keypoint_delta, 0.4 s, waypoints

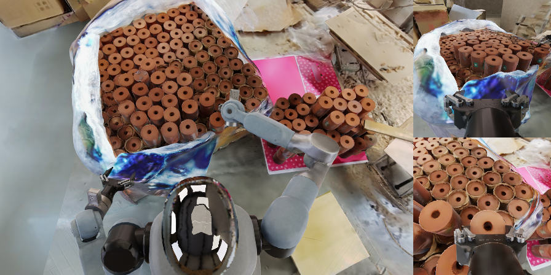R 126 1152 604, 6 87 50, 99 0 -13, 79. L -363 1083 265, 17 58 80, 98 -2 -19, 104. Camera 1653, 0 93 36, 100 0 0

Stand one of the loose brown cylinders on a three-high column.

R502470498540500497459500508
